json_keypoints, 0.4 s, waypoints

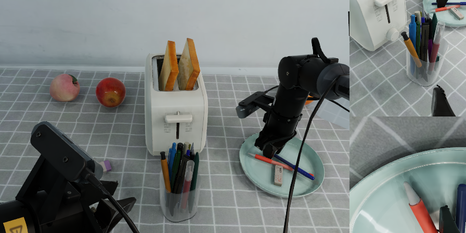R 463 -217 15, -1 -2 -100, 64 -77 1, 20. L 226 92 192, 62 -55 -56, -67 -74 -1, 28. Camera 16 29 525, 74 -3 -67, -1 -100 3
{"right": {"points": [464.2, -214.9, 134.7, 450.8, -201.7, 14.5, 476.2, -232.1, 14.9]}, "left": {"points": [152.3, 158.0, 259.4, 210.2, 74.2, 191.5, 242.3, 109.6, 192.1]}}

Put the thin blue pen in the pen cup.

{"right": {"points": [463.8, -215.0, 134.7, 453.3, -204.8, 14.5, 473.6, -229.0, 14.9]}, "left": {"points": [152.6, 158.5, 258.8, 210.6, 74.8, 190.9, 242.7, 110.5, 191.3]}}
